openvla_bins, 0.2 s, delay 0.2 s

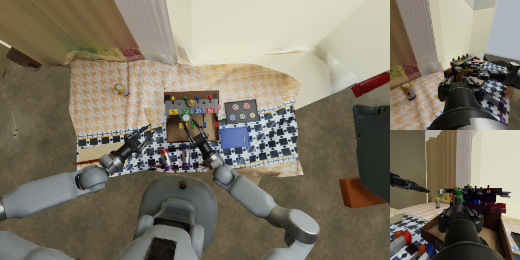R -35 -41 985, -54 -84 7, 84 -54 4, 38. L -181 -8 918, 65 -64 41, 72 69 -7, 31. Camera 1082, 0 -11 -99

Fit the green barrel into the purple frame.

128 125 128 128 128 128 1 128 128 128 128 128 128 74
